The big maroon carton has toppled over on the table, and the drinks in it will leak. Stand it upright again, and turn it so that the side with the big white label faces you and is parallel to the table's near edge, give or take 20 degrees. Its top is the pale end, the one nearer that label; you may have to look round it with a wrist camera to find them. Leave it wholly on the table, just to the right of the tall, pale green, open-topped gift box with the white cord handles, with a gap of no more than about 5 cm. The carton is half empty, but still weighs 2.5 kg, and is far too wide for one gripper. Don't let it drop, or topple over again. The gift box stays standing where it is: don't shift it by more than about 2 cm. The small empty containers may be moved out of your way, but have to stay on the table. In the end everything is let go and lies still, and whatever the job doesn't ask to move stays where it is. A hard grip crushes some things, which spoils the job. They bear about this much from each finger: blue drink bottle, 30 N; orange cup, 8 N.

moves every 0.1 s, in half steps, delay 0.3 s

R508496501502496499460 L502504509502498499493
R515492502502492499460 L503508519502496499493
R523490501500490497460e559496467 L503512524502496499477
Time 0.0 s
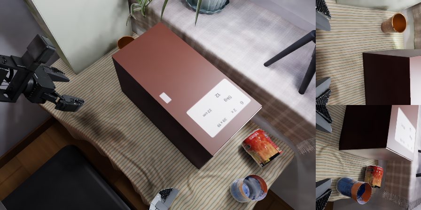C565 R524652256549557566581499441083e444582152 L442656332546583531561497421082e353602268

R524488500502488496460e571492462 L504512529503496497479e491500526
R524488500500488494460 L504512529504496499485e487498530
R524490500500488497462 L501514528503496500493
R520490501500490497474 L504510523
R524490500502492496489e538496485 L504508523502496499481
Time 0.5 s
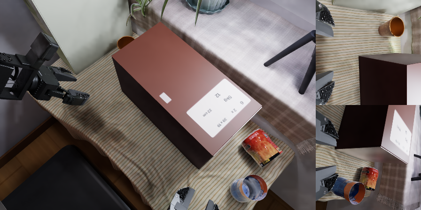C565 R529649257544555571586498449027e454582147 L443659337546582535563497423059e353603270

R520490504503490497500e539496487 L505510527503496497481e491498524
R525490502500488494500 L504512529503496497485e488496526
R524490503502488496500 L502514527503496500494
R525490502502490496500 L505512527504496499500
R525492507500490497500 L507510526503496497486
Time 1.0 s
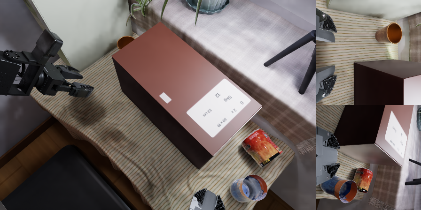C565 R534647258537553576591496459000e463582145 L444662344546580538566498425041e352603275

R525494513500488497500 L505512524502496499486
R526494517502486496500 L510512526503496497489e502504520
R524496516503488497500 L511512525503496497495e500502521
R526496514503488497500 L508514525502496499500
R518496508502492496500 L506508516
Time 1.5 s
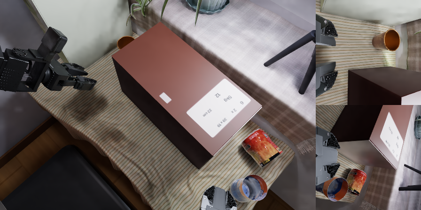C565 R539645260530552580595495468000e470583144 L446664350546578542569499428028e353604278

R518498511502492496500 L508508515502496499500
R517500520502490499500 L511512519504496499500
R523500523502488496500 L514512522503496497500e508504515
R520500523502488496500 L513512521503496497500
R521502521502488496500 L511512522504496499500
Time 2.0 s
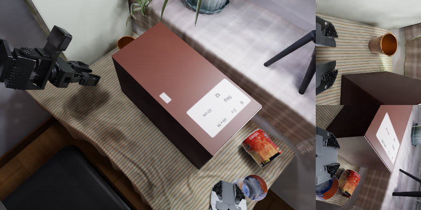C565 R544644264523549584597493477000e478585146 L447667355545577545571499430027e355605281

R518500521503488497500 L513512518502496499500
R520500520502488499500 L514512519502496499500
R520500520502488499500 L514512522503496497500
R521498521502488496500 L516512521503494497500e509504516
R520502523502488496500 L516514521503494497500e507504517
